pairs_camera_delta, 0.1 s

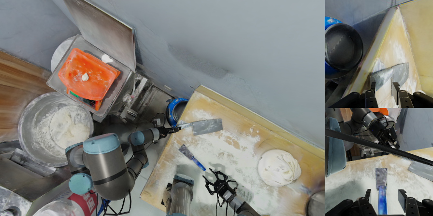R 270 393 876, -56 -48 67, 69 -72 6, 53. L 104 139 980, 81 -9 58, 56 -15 -81, 34. Camera 1023, 1 -8 -100

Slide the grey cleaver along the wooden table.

R: grip=+1 | L: position x=-3 y=+0 z=-4 rotation rx=-0.2 ry=-0.2 rz=+0.0 grip=-1
